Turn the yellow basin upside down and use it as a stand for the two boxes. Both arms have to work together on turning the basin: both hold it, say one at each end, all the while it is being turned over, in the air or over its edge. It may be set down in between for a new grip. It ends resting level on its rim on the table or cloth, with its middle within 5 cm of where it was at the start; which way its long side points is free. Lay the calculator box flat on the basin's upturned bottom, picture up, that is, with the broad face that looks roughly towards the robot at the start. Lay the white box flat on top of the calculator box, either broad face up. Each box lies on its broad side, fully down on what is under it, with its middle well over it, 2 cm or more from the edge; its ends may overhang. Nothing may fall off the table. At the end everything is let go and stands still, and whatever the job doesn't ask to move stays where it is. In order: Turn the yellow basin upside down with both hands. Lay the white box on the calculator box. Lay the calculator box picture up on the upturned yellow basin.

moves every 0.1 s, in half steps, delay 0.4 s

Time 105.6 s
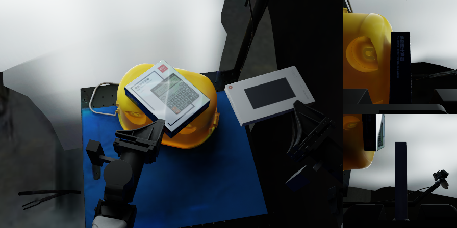C566 R565668337430502572499400502011 L493688333524511597505401510028

L501456506515498496490
L503460505512500498490
L506470503510502500490
L506480501506502499490
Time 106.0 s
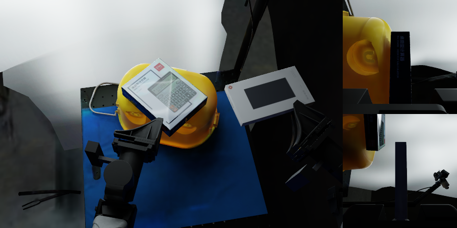C566 R565668337430502572499400503011 L492688334520510597503400509028

L504492499
hold
L502504498
hold
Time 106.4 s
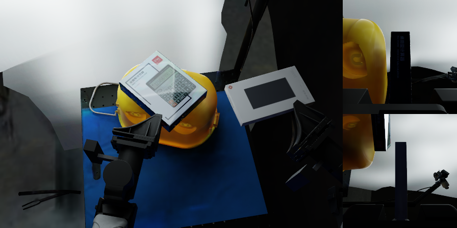C566 R565668337430502572499400503011 L492683335519504598501400503028

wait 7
L499516506
L500528510
L500532512
L500534514
L500528512
L500514510
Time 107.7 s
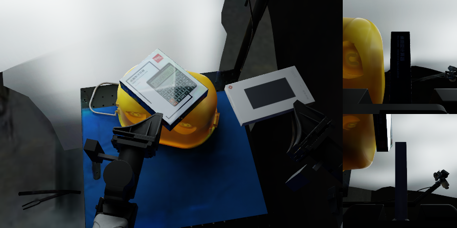C566 R565668337430502572499400503011 L492682336520502598501400502028

L499508508506500499490
L499506508506500499490
L499502506506500499490
L499506506
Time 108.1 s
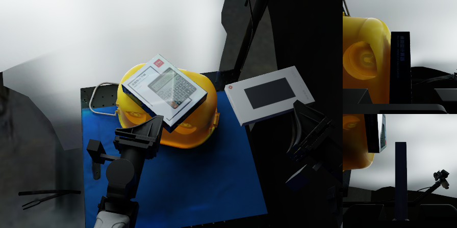C566 R565668337430502572499400503011 L492689337520506598502400506028

L499510504
L499510504
L497508504
L498506502
